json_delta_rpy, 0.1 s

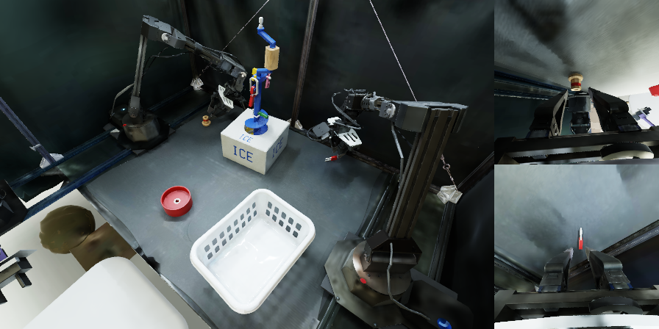R 358 -225 40, -1 0 -100, 60 80 -1, 24. L 233 305 53, -49 38 -79, -61 -79 0, 42. Camera -345 -354 654, 54 42 -73, 62 -79 0

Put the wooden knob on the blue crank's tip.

{"right": {"position": {"x": 2.8, "y": 0.3, "z": -3.3}, "rotation": {"roll": -0.1, "pitch": 0.1, "yaw": 0.1}}, "left": {"position": {"x": -2.3, "y": 3.4, "z": -3.2}, "rotation": {"roll": 0.1, "pitch": 0.0, "yaw": -2.4}, "grip": 0.70}}
